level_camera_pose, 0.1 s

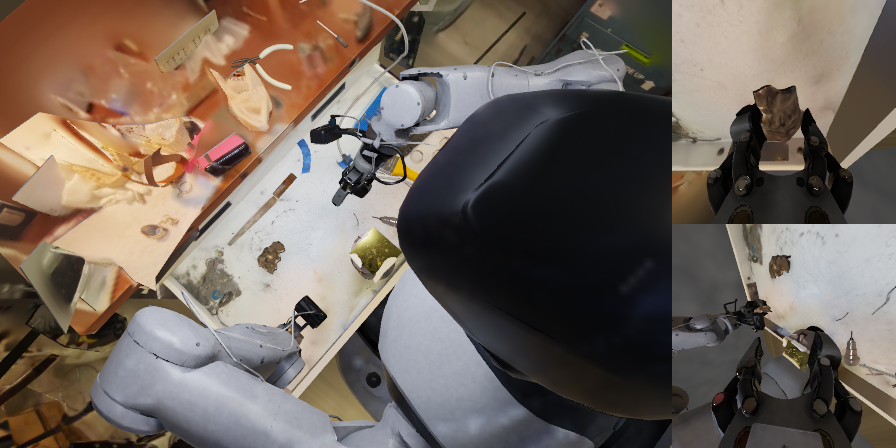R 18 889 219, -48 71 -52, 48 71 52, 67. L -113 1056 -102, 0 100 1, 72 0 -70, 48. Camera 1073, 0 98 18, 100 0 0
R504722305452571448548571552067 L472764224500600501572500430048

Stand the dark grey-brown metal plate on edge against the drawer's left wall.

R504722305452571448548571552068 L468764224500600501573501431005
